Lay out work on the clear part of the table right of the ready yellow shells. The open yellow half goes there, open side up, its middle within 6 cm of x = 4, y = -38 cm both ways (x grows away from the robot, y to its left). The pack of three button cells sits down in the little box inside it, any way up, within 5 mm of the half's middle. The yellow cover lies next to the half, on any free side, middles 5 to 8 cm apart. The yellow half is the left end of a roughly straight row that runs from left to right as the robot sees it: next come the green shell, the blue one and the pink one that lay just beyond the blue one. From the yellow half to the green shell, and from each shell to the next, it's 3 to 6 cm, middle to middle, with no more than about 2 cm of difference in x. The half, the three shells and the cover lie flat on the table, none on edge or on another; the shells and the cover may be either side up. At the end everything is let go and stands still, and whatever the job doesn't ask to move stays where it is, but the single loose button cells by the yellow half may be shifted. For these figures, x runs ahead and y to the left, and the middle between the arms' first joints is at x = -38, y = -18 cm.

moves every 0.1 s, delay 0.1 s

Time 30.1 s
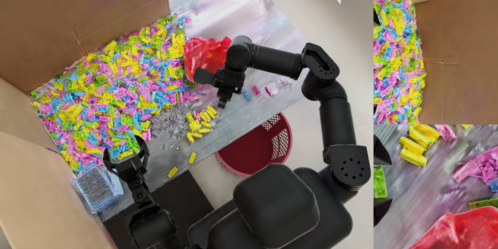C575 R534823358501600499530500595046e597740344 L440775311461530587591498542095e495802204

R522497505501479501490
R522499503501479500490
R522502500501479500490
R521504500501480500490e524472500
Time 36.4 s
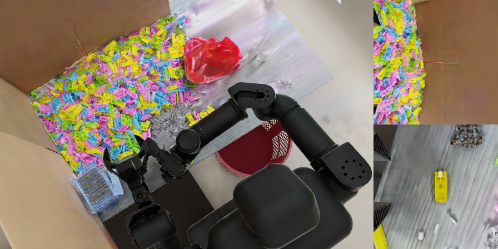C575 R483828288499600500565501576057e555745328 L440775311461530587591498542095e495802204

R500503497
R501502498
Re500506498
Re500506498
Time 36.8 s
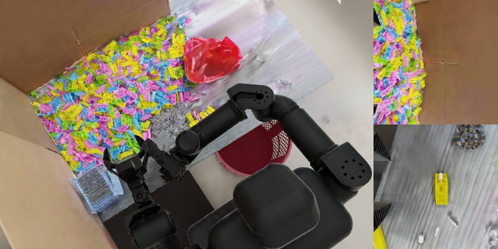C575 R483828287499600500565501576057e555746327 L440775311461530587591498542095e495802204

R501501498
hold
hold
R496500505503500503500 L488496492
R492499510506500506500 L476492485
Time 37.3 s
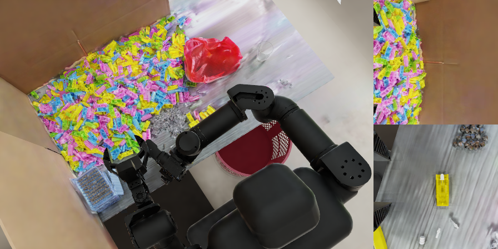C575 R483829287499600500565501576057e555746327 L439775311461530587591498541095e494801204

R491499509506499507500 L467488480
R488498513509499510500 L468489481
R486498516510499512500 L470490483e475494490
R491498510507499508500 L480493488e480494489
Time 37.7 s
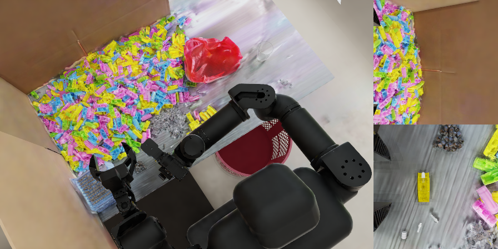C575 R478828293486598511564500577057e556746328 L429772304462530587591498541095e488800203

R492499510507499507500 L487497493
R489498511508499509500 L497499499
R490499510507499509500
R495499505504499505500 Le493497491
